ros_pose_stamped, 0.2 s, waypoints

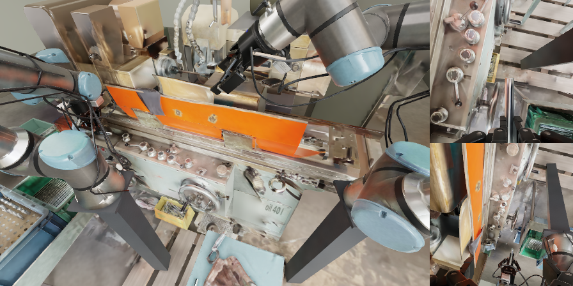R 154 41 635, 27 65 -70, -96 15 -24, 88. L 246 560 353, 0 0 -100, -99 10 0, 11. Camera -330 1 887, 70 8 -71, 8 -100 -4
right_pose: {position: {x: 0.1538, y: 0.0413, z: 0.6355}, orientation: {x: -0.634, y: 0.671, z: 0.155, w: 0.351}}
right_gripper: {position: 0.0876}
left_pose: {position: {x: 0.2465, y: 0.5598, z: 0.3532}, orientation: {x: -0.671, y: 0.742, z: 0.002, w: 0.001}}
left_gripper: {position: 0.0113}

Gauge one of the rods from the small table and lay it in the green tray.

right_pose: {position: {x: 0.1008, y: 0.0594, z: 0.6295}, orientation: {x: -0.666, y: 0.632, z: 0.175, w: 0.355}}
left_gripper: {position: 0.0000}
